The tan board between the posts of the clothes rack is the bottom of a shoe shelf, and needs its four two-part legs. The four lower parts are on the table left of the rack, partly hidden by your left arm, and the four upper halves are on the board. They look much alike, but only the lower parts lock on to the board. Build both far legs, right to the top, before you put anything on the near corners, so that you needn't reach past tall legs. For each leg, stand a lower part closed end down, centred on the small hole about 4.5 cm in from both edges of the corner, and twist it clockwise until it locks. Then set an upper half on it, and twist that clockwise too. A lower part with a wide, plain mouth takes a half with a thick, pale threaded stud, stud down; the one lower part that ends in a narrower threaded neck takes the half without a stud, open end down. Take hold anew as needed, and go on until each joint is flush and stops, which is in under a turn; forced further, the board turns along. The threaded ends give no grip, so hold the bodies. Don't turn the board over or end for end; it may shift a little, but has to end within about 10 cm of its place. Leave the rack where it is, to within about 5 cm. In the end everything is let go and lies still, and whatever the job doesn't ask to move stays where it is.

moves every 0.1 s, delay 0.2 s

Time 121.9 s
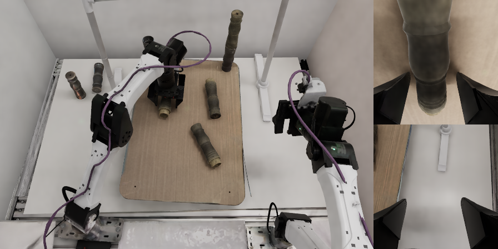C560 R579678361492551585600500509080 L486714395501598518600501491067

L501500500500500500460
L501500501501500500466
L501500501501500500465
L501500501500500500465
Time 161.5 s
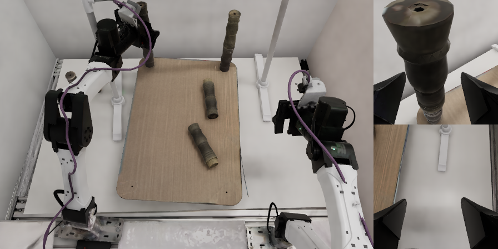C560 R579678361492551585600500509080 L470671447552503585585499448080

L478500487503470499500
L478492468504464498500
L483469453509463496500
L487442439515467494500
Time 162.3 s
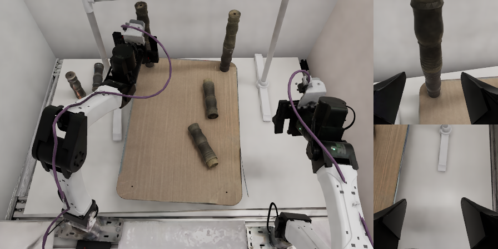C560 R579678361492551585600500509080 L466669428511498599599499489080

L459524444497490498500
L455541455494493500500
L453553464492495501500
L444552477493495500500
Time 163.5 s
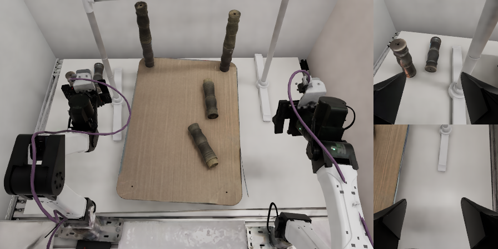C560 R579678361492551585600500509080 L419697402480509598598500520080

L462526512499501499500
L475514511501502500500
L484507509501502500500
L494501507502503500500
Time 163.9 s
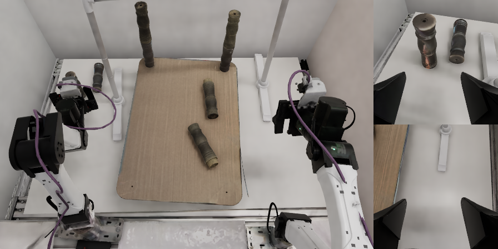C560 R579678361492551585600500509080 L401714404474517595596500526080

L499497506502503501500
L500496506502503501500
L499497505
L499497505
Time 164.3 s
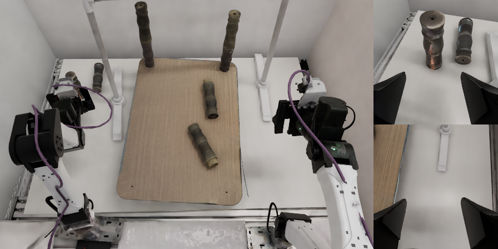C560 R579678361492551585600500509080 L398716405474517595597499526080

L499498504
L499499503
hold
hold
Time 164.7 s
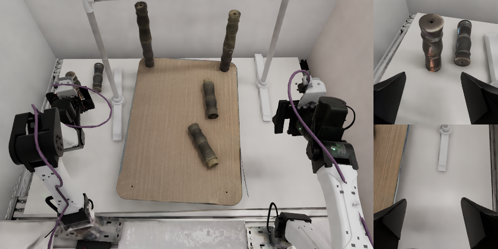C560 R579678361492551585600500509080 L398716406475516596597499525080

hold
hold
hold
L495504513
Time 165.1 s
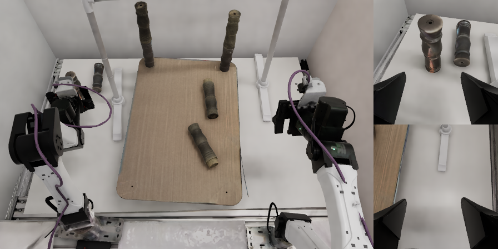C560 R579678361492551585600500509080 L398715406477516596597500524080

L491509526499499500500
L488511536
L489514535
L491514528497499499500
L493514523496499499500
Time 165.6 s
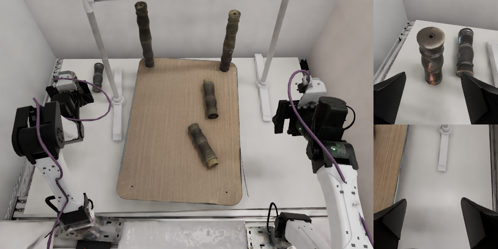C560 R579678361492551585600500509080 L396716415476513596597500524080

L495514517496499498500
L496512513496499498500
L497512508496499498500
L498511505496499498500
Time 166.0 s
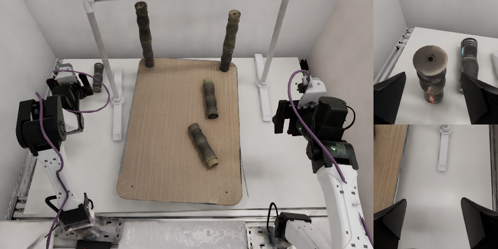C560 R579678361492551585600500509080 L393717424476512596597500524080

L499510501496499499500
L499510499496499499500
L499509498496499499500
L500509498496499499500
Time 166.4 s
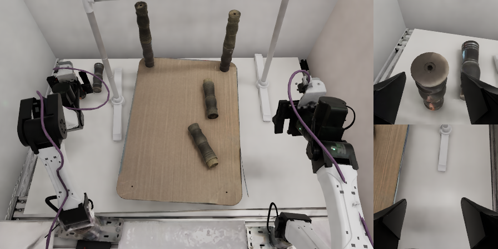C560 R579678361492551585600500509080 L393718426476513596597500524080

L500509498496499499500
L499509497496499499500
L500508498497499499500
L500505498
L500503499
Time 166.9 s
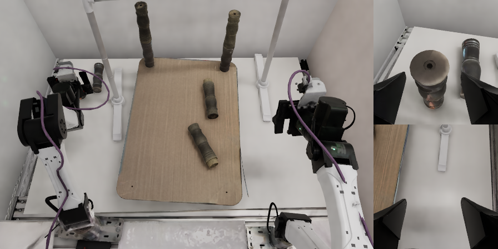C560 R579678361492551585600500509080 L393719426476514596597500524080

hold
hold
hold
hold
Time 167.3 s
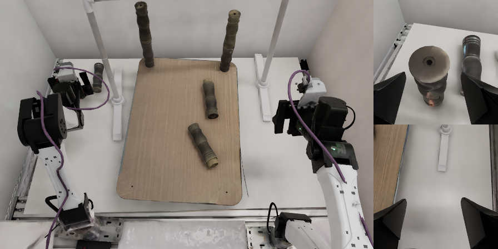C560 R579678361492551585600500509080 L393720426476516596597500524080

L500499500500500500460
L500499500500500499460
L501499500500500500460
L500499500500500500460
L501499500500500500463
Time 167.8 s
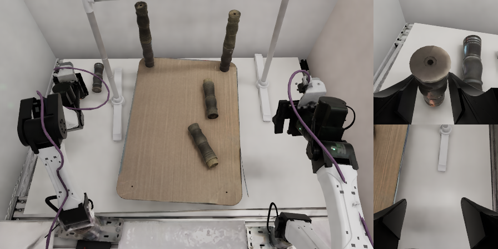C560 R579678361492551585600500509080 L392721426476516596597500525042

L501499500500500500465
L501499500500500500465
L501499500500500500465
L501462500508500502490
L501424500516500504490
L501401499521500504490
L502383497525500504490
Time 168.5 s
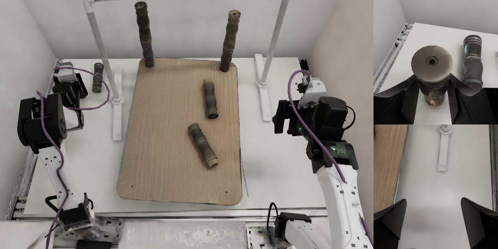C560 R579678361492551585600500509080 L392720426475517596597500525037

L508394488525501497490
L514418478522501488490
L521447468517502478490
L526465463515503471490
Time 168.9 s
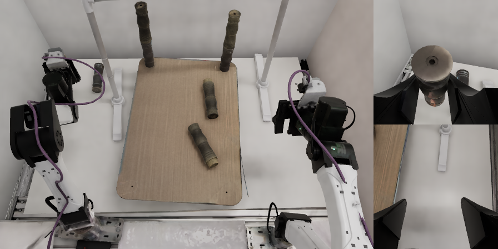C560 R579678361492551585600500509080 L393692425475498597597497525037

R476493505502501511505 L528470461514504468490
R453487511504503522505 L531469461515505466490
R431482514505503530500 L533468461516505466490
R423479516505504534500 L533469460516505465490
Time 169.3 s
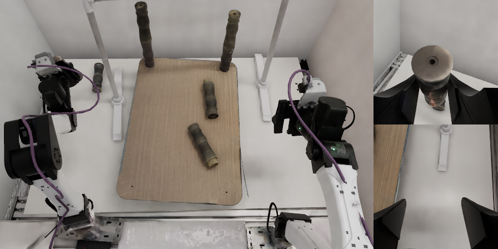C560 R576678362491551585600503509082 L398685415474495596593471523037

R425478516505505536500 L532473461515504465490
R427476516504506537500 L531475462514504464490
R428475516505506538500 L531477464513504464490
R427475516504506538500 L531479465512504464490
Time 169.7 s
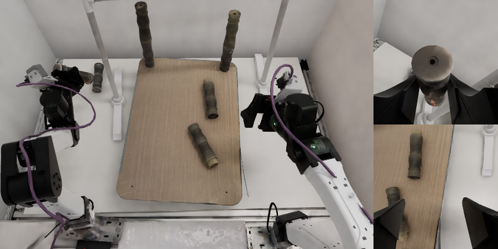C560 R554676363475547585595527513084 L406680405475492596582445517037

R426475516504506539500 L531482467511503463490
R426475516504505539500 L531486470510503463490
R426473516504505539500 L531492475508502463490
R427471515504505540500 L531497479507501463490
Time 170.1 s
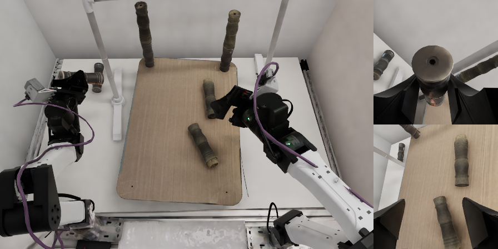C560 R527671366461534586580559513084 L417673394475489596557418506037

R427469514504504540500 L534500485505500463490
R427464514505504541500 L536501490504499464490
R429461514505504540500 L537494491505499465490
R429458514506503540500 L537487491507499466490
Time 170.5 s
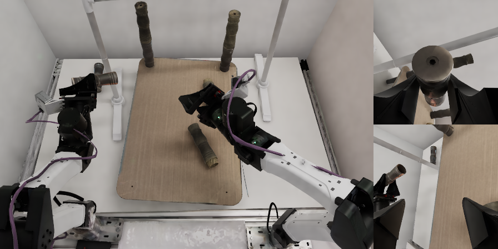C560 R506671368454524585561578511084 L427671389475492597531405500037

R439463511505503535500 L532482491508499470490
R449471509503502530500 L528477493509499473490
R466479506502502521500 L520478496508499480490
R477482504502502516500 L515483498506500485490
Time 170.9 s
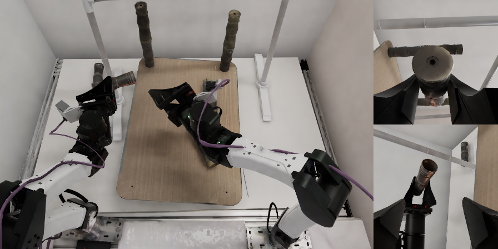C560 R482669371449509586536593511084 L442672386477498597502400498037

R488483502502502511500 L508489499504500491490
R494483502502501508500 L504492500503500494490
R497484501502501506500 L502491500503500496490
R497485501502500505500 L503492500503500497490
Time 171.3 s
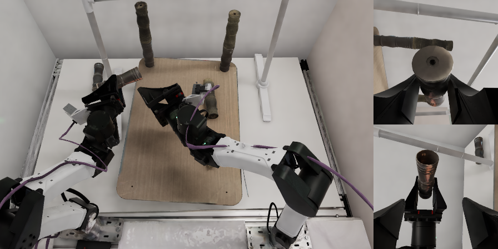C560 R473669372449503586523597510084 L447668385476497597486401493037

R498487501502500504500 L503492500503500498490
R497488501502500503500 L504492500503501498490
R498490501502500503500 L504491500503501498490
R498494501 L502491500503501498490
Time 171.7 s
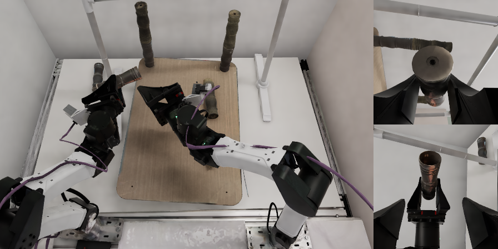C560 R473667372450501586520597511084 L447669385475497597485401493037

L502492500
R499502500 L500495500
R499502499 L500498500
hold
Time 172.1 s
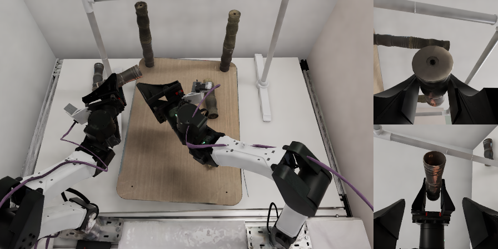C560 R473665373450498586518598512084 L448667385476496597484402492037

hold
hold
hold
hold
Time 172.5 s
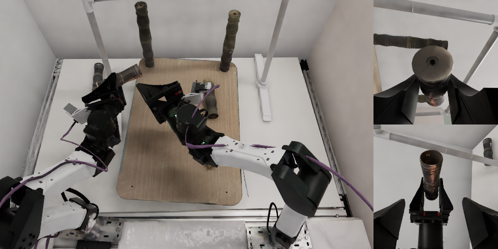C560 R472665373450498586518598512084 L448666385476495597483402491037

R486499518498498499500
R471497536497495499500
R467497546498496499500
R473506546497497498500
R485515536496498496500
R489513528496499496500
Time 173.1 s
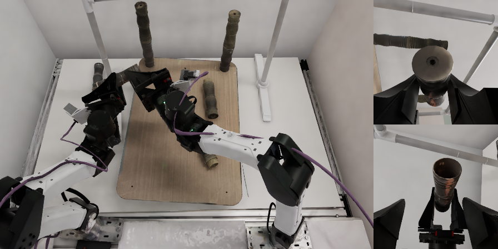C560 R464660380448495585514598514084 L448666385476495597483402491037

R493508519497498497500
R496505514498499498500
R500507509
R502508507498499498500
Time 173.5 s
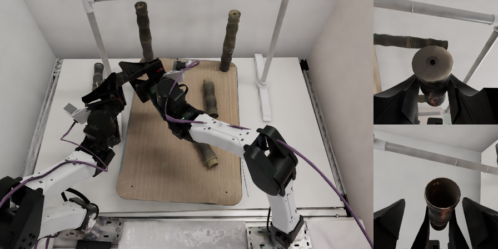C560 R458661389448497585515598512084 L448666385476495597483402491037

R503509506498499497500
R504508506498499498500
R504508506
R504507506
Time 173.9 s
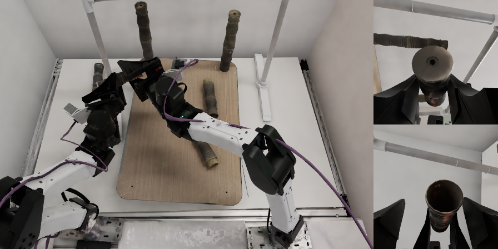C560 R458661390447497585515598512084 L448666385476495597483402491037

R503507505
R501506503
R499504500
R499501499
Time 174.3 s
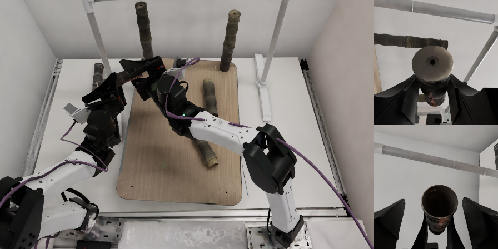C560 R459663392447499585516598511084 L448666385476495597483402491037

hold
hold
hold
hold
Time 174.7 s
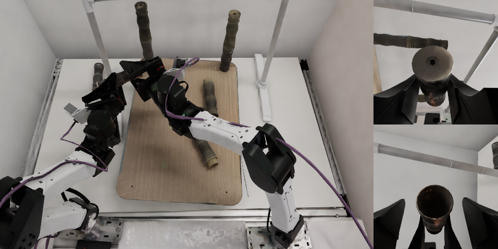C560 R459664392447500585517598511084 L448666385476495597483402491037

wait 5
R500498500501500500460
R500499500501500500460
R500499500501500500460
R500499500500500500460
R500499499500500500460
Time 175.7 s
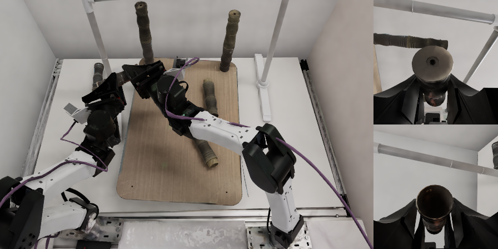C560 R459664392447500585517598511044 L448666385476495597483402490037

R500498499501500500461
R500498499501500500461
R500498500501500500461
hold
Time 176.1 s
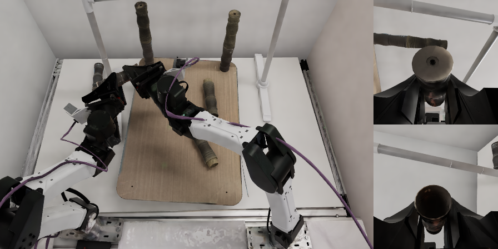C560 R459664392447500585517598510040 L448666385476495597483402490037

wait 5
L500501500499500501540
L500501500499500501540
L500501500499500501540
L500501500500500500507
hold
hold
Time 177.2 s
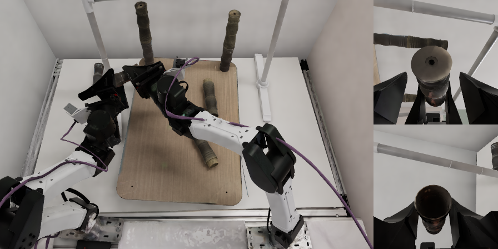C560 R459664392447500585518598511040 L448666385476495597483402491077

hold
hold
L498483468505499497500
L496467436511497493500
L498482429506503502488
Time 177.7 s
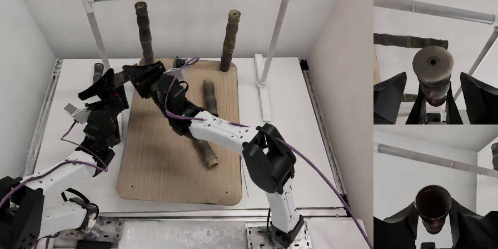C560 R459664392447500585518598511040 L448666385476495597483402491078

L495505441499506513488
L487539475488506528491
L488560495480508539500
L486571508475511543500
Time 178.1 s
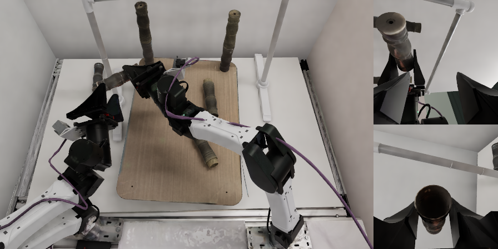C560 R459664392447500585518598512040 L447654364483481597478405478067

L485574511473513543500
L485565509475515540500
L485554507479516537500
R498492488509491498490 L482542510484515535500
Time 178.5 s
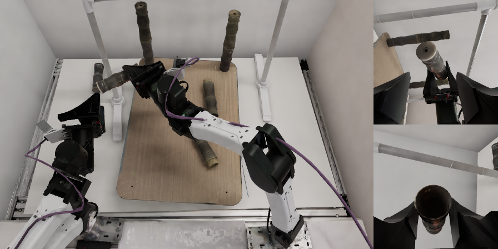C560 R459664392447500585518598512040 L437668365487494599513401495067

R497484476518482496490 L480532514487514534500
R498491470523476492490 L480528523488513533500
R501500469525475488490 L478518529491513533500
R504499469526475487490 L476509538495512533500
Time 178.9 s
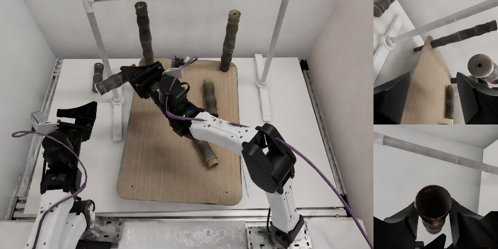C560 R457663389440495580517597519040 L427685369493514599543411516067

R505495468528475488490 L474507543496511534500
R505493466528474489490 L474508550497511534500
R505494465528474488490 L472510556496510534500
R506493465528474489490 L471512563496509534500
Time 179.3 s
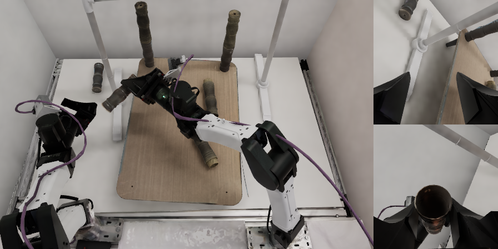C560 R457669383422490562521589540040 L420697378498531595567430525067

R507493465529475489490 L470513567496509534500
R508493465529475489490 L471513570496509534500
R508494465529475489490 L472515571495508534500
R509494466529475490490 L475517568494508533500
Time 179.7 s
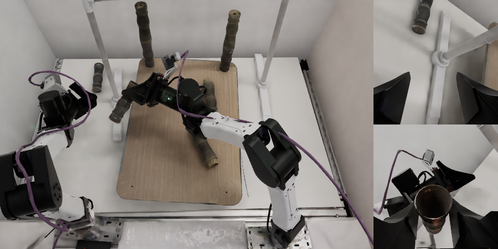C560 R457669377410487542517578560040 L414705393499541591584450523067

R509493467529476490490 L479522564492508531500
R508492469529476490490 L482525552491506526500
R508490471529476490490 L485526541490505522500
R508489472529476491490 L489523524491503516500
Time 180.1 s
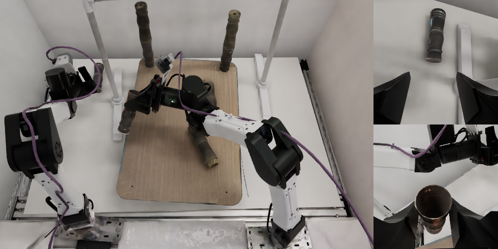C560 R458672368402490514505559581040 L406713418495546589597481515067

R509492473528477490490 L494519515493502511500
R509496474527478490490 L496511507495501507500
R510499474526479489490 L497505505498500505500
R510501475524480489490 L498499504499499503500
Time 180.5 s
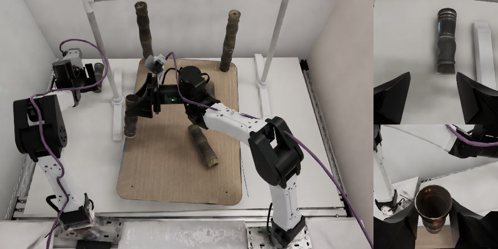C560 R458670362401496490489536593040 L404721425493553585599496511067

R509503475522481489490 L499497505
R509506474520481489490 L499497505
R509511473518481488490 L499496505
R508520470515481486490 L499496505
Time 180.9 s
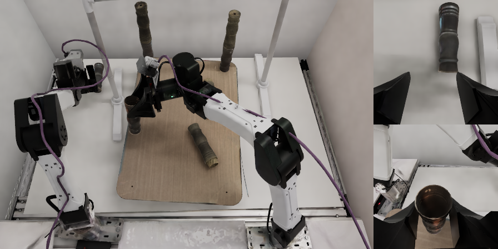C560 R459668359403506476477516596040 L403722425493555583599498510067

R508531468512481483490 L499499503
R510540467506482481490
R513541468502484481490 L500503500
R515538471497488483490
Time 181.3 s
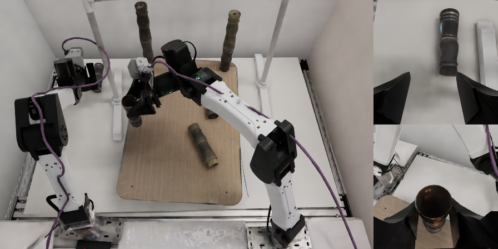C560 R459663356408519467465494593040 L403721426491554584599499511067

R515533473494491485490
R514525477493493488490
R510517482494495491490
R507512485495496494490
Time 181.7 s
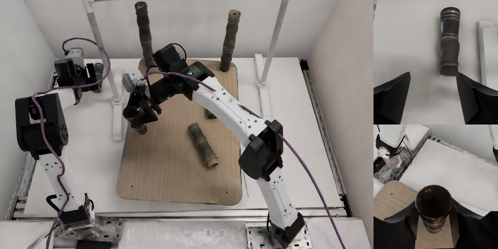C560 R460671351415532458454495589040 L403721426490554584599499512067

R506510486495497495490
R505509486495497496490
R505509486495497496490
R505509487495497496490
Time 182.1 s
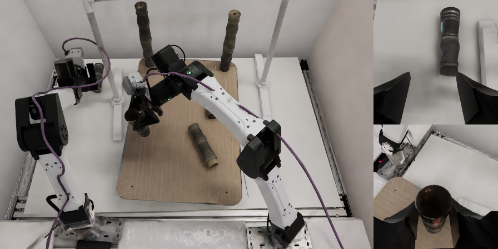C560 R461673350417534457453497588040 L403721426491554584599499512067

R505508489495497496490
R505506492495498497490
R503503496496499498490
R501501499
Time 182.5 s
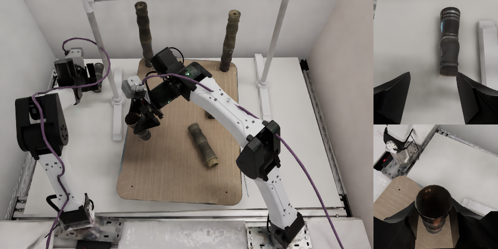C560 R462674347419536454451500587040 L403721426491554584599499512067

hold
hold
R498497501
R499496501
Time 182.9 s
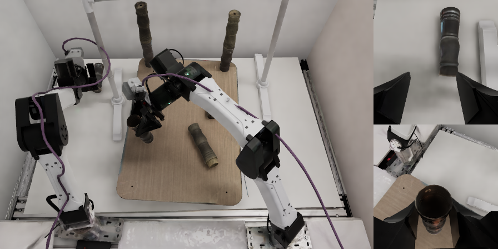C560 R463676346420537453450503587040 L403721426491554584599499512067

R499495501
R499495501
R499495502
R499496502
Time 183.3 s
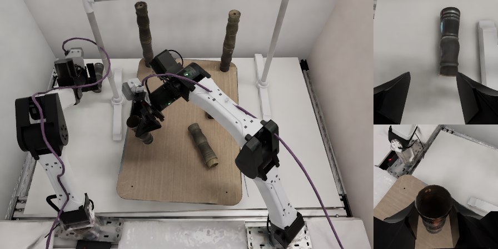C560 R463676346420536452450504586040 L403721426491554584599499512067

R499496502
hold
hold
hold
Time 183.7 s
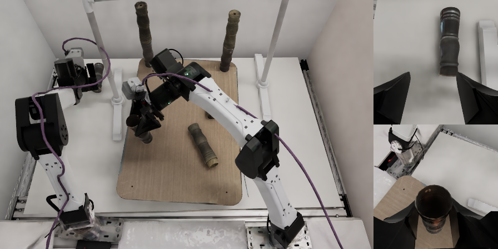C560 R462675346420535452450503586040 L403721426491554584599499512067

R498480481503496508490
R496460461505492515490
R494464444502488516490
R492464434501486516490
R489473435498485514490
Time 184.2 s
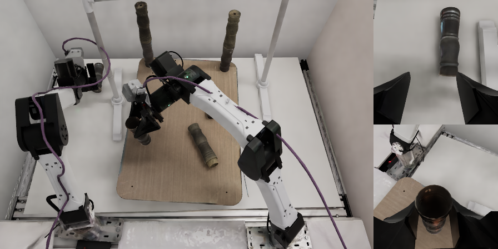C560 R462675343420532450448501585040 L403721426491554584599499512067

R489490441495487510490
R489505448493488506490
R490513451492490503490
R492513458493492502490
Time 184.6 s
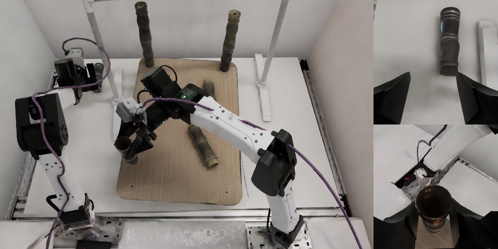C560 R458669323425521438435495576040 L403721426491554584599499512067

R495511465494493501490
R499504478497496501490
R502500488
R504499494
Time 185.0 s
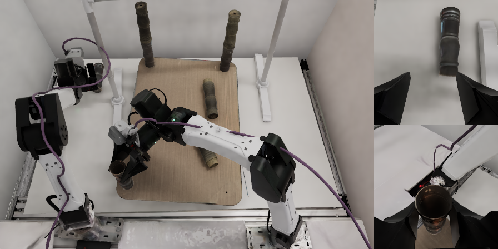C560 R455677311431516429429503570040 L403721426491554584599499512067

R505500495
R505498495
R505497495
R505497495
